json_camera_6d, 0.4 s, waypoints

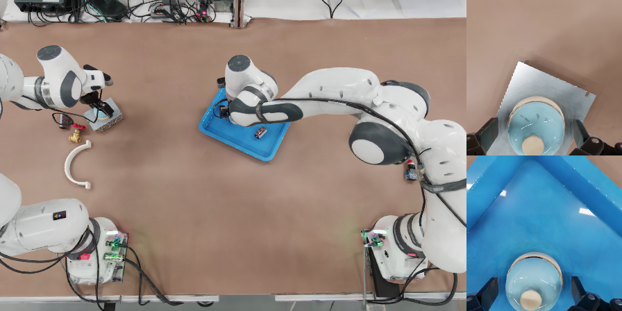R 19 -159 1158, 1 35 94, 96 -25 9, 84. L -533 -178 1130, 1 34 94, 87 45 -18, 84. Camera 1045, 0 -35 -94
{"right": {"position": [0.019, -0.159, 1.158], "rotation": [-0.267, -0.902, 0.338, 0.964, -0.253, 0.087], "gripper": 0.084}, "left": {"position": [-0.533, -0.178, 1.130], "rotation": [0.486, -0.822, 0.296, 0.874, 0.453, -0.175], "gripper": 0.084}}

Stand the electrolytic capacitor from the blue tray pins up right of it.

{"right": {"position": [0.034, -0.160, 1.086], "rotation": [-0.034, -0.974, 0.223, 0.991, -0.063, -0.122], "gripper": 0.084}, "left": {"position": [-0.533, -0.191, 1.097], "rotation": [0.486, -0.823, 0.295, 0.874, 0.453, -0.174], "gripper": 0.084}}
